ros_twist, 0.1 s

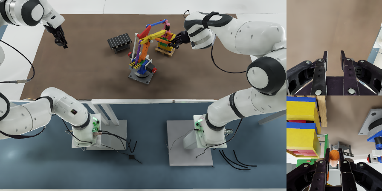R 463 -148 157, 28 63 -72, -91 41 0, 19. L 356 470 270, -2 -2 -100, -97 -22 2, 28. Camera -294 6 982, 42 2 -91, 1 -100 -2

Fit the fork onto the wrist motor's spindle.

right_twist: {linear: {x: 0.000, y: 0.000, z: 0.000}, angular: {x: 0.00, y: 0.00, z: 0.00}}
right_gripper: {position: 0.000}
left_twist: {linear: {x: 0.000, y: 0.000, z: 0.000}, angular: {x: 0.00, y: 0.00, z: 0.00}}
left_gripper: {position: 0.028}
